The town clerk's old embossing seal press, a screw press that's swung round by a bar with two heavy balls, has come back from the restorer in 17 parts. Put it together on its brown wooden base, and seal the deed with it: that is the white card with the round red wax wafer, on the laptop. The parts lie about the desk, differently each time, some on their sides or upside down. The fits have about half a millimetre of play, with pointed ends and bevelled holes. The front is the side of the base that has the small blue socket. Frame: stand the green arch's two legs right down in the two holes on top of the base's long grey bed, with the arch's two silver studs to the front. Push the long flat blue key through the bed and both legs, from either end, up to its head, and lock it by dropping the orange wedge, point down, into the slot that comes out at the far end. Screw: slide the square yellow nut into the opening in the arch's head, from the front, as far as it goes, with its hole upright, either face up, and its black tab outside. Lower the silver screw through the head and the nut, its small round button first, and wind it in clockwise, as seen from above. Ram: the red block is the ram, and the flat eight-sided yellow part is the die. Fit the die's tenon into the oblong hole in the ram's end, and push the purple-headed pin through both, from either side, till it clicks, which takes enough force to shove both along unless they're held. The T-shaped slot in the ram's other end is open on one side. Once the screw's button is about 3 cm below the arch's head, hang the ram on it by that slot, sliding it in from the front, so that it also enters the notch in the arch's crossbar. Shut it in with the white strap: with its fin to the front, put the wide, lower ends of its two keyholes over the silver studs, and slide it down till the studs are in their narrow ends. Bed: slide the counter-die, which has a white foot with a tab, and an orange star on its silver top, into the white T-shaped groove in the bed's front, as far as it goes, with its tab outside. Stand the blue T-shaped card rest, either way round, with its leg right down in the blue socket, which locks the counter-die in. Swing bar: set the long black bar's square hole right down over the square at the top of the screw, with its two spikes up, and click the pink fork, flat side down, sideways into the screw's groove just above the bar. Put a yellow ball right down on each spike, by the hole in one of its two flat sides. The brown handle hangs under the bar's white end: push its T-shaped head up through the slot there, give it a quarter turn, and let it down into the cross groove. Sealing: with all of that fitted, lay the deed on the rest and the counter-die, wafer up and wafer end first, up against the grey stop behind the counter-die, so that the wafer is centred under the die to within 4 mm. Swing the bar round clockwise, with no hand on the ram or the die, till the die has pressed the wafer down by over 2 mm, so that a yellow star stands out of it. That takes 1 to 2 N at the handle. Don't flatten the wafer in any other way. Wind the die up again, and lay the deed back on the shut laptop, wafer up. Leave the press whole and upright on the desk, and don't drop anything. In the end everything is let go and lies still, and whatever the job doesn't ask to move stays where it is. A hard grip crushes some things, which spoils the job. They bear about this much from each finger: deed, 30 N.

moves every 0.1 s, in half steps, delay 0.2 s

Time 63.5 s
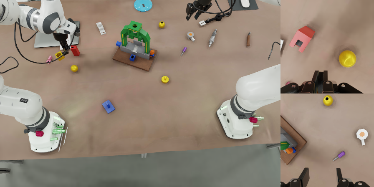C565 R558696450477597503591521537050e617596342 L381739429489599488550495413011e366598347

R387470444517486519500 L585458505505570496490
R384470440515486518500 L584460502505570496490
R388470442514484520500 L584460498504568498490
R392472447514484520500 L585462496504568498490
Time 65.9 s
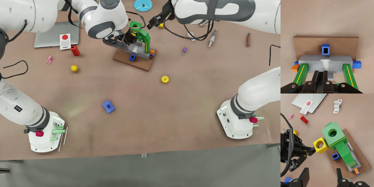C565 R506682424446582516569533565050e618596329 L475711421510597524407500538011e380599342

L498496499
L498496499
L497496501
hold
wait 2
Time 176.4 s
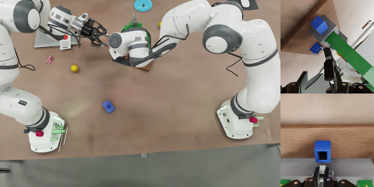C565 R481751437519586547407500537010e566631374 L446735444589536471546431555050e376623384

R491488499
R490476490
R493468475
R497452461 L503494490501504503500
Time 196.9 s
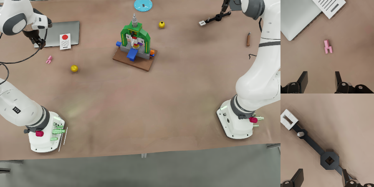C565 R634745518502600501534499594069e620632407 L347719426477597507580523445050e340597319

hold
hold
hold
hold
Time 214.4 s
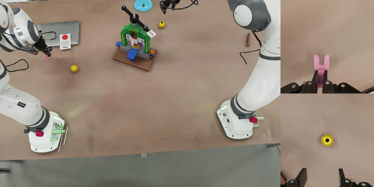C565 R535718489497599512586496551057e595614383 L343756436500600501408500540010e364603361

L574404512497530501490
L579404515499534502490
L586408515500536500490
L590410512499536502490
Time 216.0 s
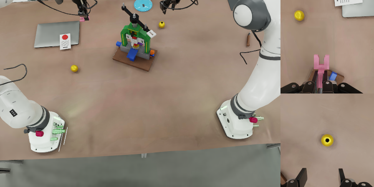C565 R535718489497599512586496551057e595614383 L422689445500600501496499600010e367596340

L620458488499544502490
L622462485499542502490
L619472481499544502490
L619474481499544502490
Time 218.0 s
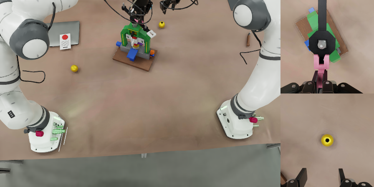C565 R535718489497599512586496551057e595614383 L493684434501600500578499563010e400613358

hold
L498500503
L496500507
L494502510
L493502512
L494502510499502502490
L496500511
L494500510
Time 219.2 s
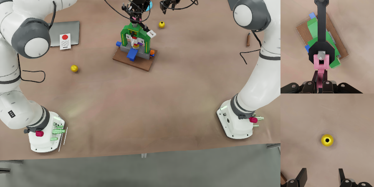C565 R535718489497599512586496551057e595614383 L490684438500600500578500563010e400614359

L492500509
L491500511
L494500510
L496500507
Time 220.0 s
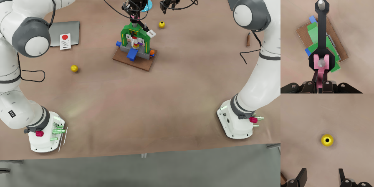C565 R535718489497599512586496551057e595614383 L488684440500600500578500562010e400614360

L494502506
L494502506
L494502506
L500500500
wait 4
L499500502500500500514
L500500500500500500510
L500494500500500500510
L504486498
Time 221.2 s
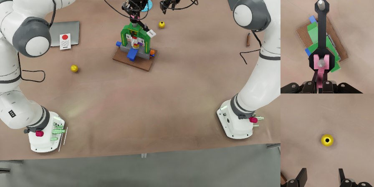C565 R535718489497599512586496551057e595614383 L488684441500600500578500562014e400614360

L502470497
L502462497
L495458497498502499500
L488460497497504498500
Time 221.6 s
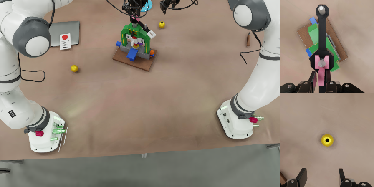C565 R535718489497599512586496551057e595614383 L488680441500600500578500562020e400614360

L463484500494510499500
L444508500490514497500
L419544500487520495540
L406564499487526495540
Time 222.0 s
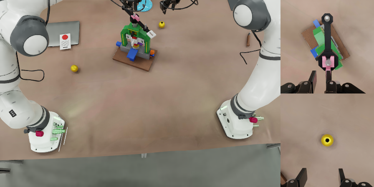C565 R535718489497599512586496551057e595614383 L482674441500600498581502558020e397613360

L396576496484526495540
L398576492484526495535
L398576490485528494526
L397578487485528494517
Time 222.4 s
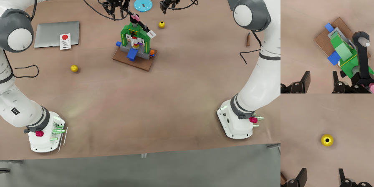C565 R535718489497599512586496551057e595614383 L464685441500599488590505544041e389607358

L398578481484528495508
L400578482484528495500
L402578478485528494500
L401578475485528494500
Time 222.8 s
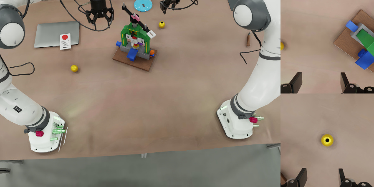C565 R535718489497599512586496551057e595614383 L438704439498597474598508521067e381605358

L401580471486528496500
L404580470486528496500
L406582467484530495500
L405584468484530495500
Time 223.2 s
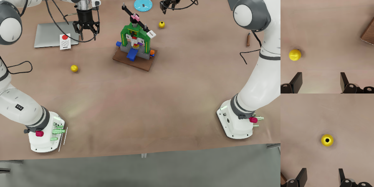C565 R535718489497599512586496551057e595614383 L416721433493593463600506498067e378605360

L414582465486526496500
L426580464489524496500
L446566466492518498500
L460556473497510498500
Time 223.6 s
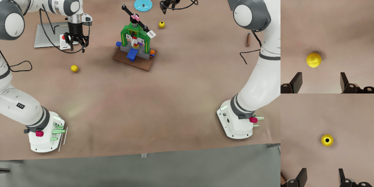C565 R535718489497599512586496551057e595614383 L398736427488589455598503479067e377607364

L482534483498506499500
L493522489
L500508496
L501504498
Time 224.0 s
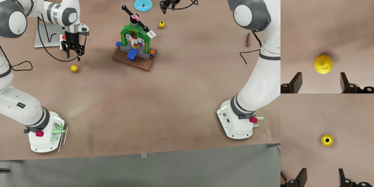C565 R535718489497599512586496551057e595614383 L389748421484587452595501470067e376609367

hold
hold
L502508497
L501514491
L498530483
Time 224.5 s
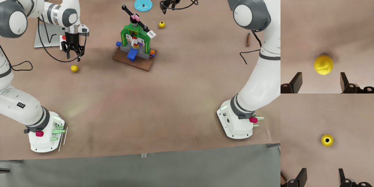C565 R535718489497599512586496551057e595614383 L388749420484586452595501470067e376609368

L496540479
L497544477
L497542477
L498534480
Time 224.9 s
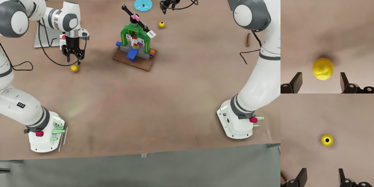C565 R535718489497599512586496551057e595614383 L387754418484586452595501469067e377610369

L498532483
L500522488
L501516494
L502506497501500498460
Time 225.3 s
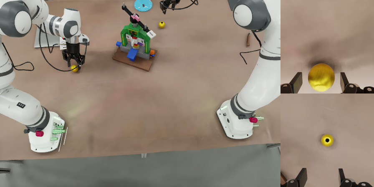C565 R535718489497599512586496551057e595614383 L386762413484586452595501469067e378612371

L502504497501500498460
L502502497499500497460
L503500499499500497460
L503500499501498498460
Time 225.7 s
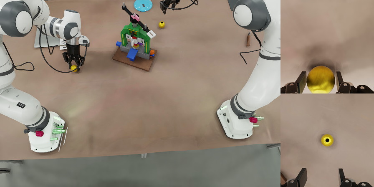C565 R535718489497599512586496551057e595614383 L386763413484587453595501469050e378612372

L503500499500498500460
L503500499500500500460
hold
hold
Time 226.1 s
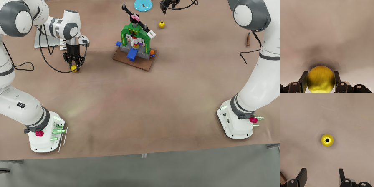C565 R535718489497599512586496551057e595614383 L386763413485587453595500469046e378612371

hold
L500494500
L500490500
L500472500
L501460503
L508442509500492500490
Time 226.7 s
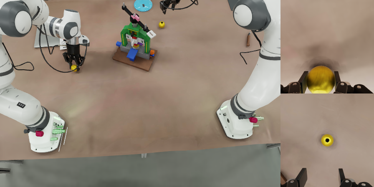C565 R535718489497599512586496551057e595614383 L386762413485587453595500469046e378611370

L517432519500484500490
L535422536498474499490
L546418549500468500490
L558416559498462499490
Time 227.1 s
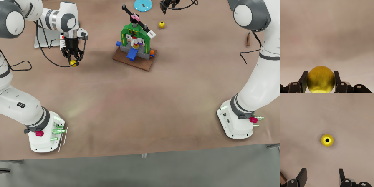C565 R535718489497599512586496551057e595614383 L389750416489587452598500478046e375608366

L566414558497456501490
L569412560497456501490
L572414560498456499490
L576416556498456499490
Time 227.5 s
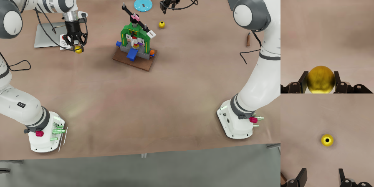C565 R535718489497599512586496551057e595614383 L400734426503587451600500504046e374607365

L577416554498456499490
L580416553499456502490
L582416550499456502490
L584416546498458499490
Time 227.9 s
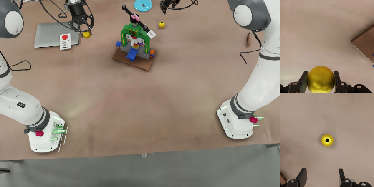C565 R535718489497599512586496551057e595614383 L418713440521587455591499541046e375607365

L585416544498458499490
L586420543499456502490
L590420540499458502490
L594420538500458500490
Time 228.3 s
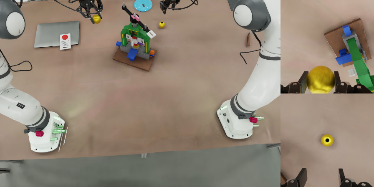C565 R535718489497599512586496551057e595614383 L434697449534586463575499566046e376607365

L592420537500456500490
L590426531500458500490
L589432526500462500490
L572458523500468500490
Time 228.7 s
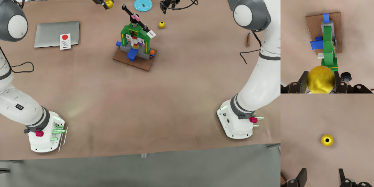C565 R535718489497599512586496551057e595614383 L455678458544587477547500588046e380608364

L558482520500474500490
L534512513500484500490
L521524508500492500490
L507526504
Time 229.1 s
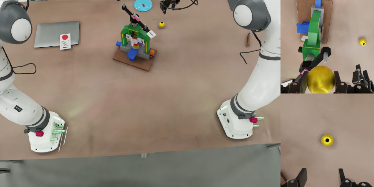C565 R535718489497599512586496551057e595614383 L470670462548587487527500596046e383608364

L503520502
L502508501
hold
hold
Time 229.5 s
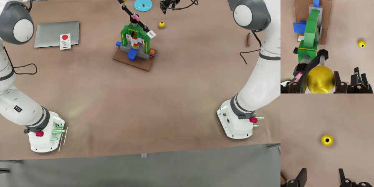C565 R535718489497599512586496551057e595614383 L471675463548587488524500597046e384609364

hold
L503502499
L504506498502502501490
L504512498
L503516499503500502490
L500514500
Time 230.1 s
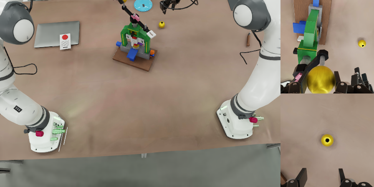C565 R535718489497599512586496551057e595614383 L471675462548587488525500597046e384609364

L501514498
L498512499
L497512501
L500512500
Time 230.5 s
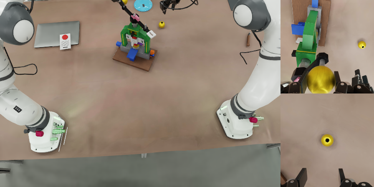C565 R535718489497599512586496551057e595614383 L472679462548587489525499597046e385609364

L500514500
L502514501
L502514501
L502514501
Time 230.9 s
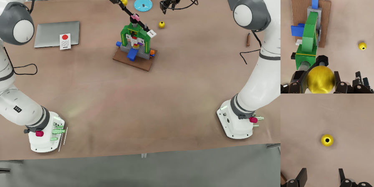C565 R535718489497599512586496551057e595614383 L472681462548587489525499597046e385609364

L500512500
L502512501
L502510501
L501508503
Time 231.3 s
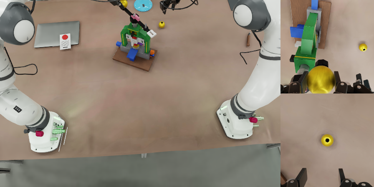C565 R535718489497599512586496551057e595614383 L472684462548587489525499597046e385609364

hold
hold
hold
L500500500500500500514
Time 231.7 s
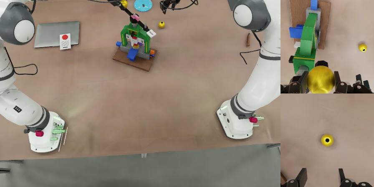C565 R535718489497599512586496551057e595614383 L472684462548587489525498597046e385609364

L500498500500500500510
R502500501496496502500 L497494501500500500510
R503498502493492505500 L495488501
R509500508481480512510 L486476501
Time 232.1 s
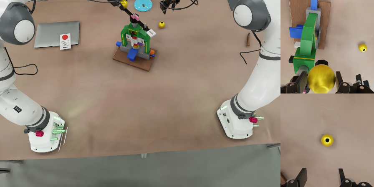C565 R535718489497599512586497551057e596614384 L472684463548587489525498597054e385609364

R511502513477472517510 L480466502
R514508520472464528507 L468460503500502500500
R512514519471458534500 L463460504502504501500
R512522519478458543500 L442476504502512504500
